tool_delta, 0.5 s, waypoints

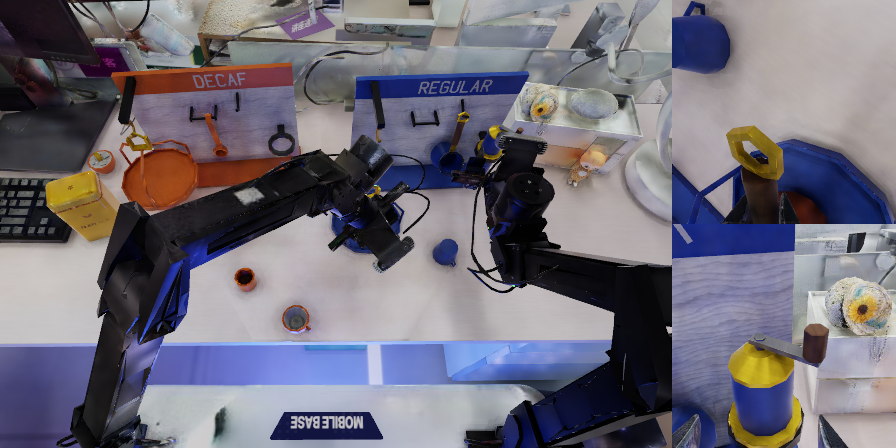R 309 566 462, 17 16 97, 98 0 -18, 54. L 102 642 341, 49 86 10, -74 48 -48, 14. Camera 716, 2 88 48, 100 -2 0

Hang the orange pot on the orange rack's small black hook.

R500500500500500500501 L595500491504498500486
